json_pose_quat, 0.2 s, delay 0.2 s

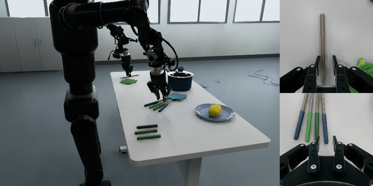R 394 -158 73, 22 22 -95, 68 -73 -1, 34. L 321 496 23, 15 6 -99, 38 -93 0, 29. Camera 69 -1220 509, 18 92 -35, 98 -19 0
{"right": {"position": [0.394, -0.158, 0.073], "rotation": [0.063, -0.918, -0.363, -0.147], "gripper": 0.034}, "left": {"position": [0.321, 0.496, 0.023], "rotation": [0.015, -0.978, -0.191, -0.079], "gripper": 0.029}}

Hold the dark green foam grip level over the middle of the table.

{"right": {"position": [0.360, -0.215, 0.078], "rotation": [0.046, -0.950, -0.274, -0.144]}, "left": {"position": [0.318, 0.496, 0.016], "rotation": [0.015, -0.978, -0.194, -0.076], "gripper": 0.030}}
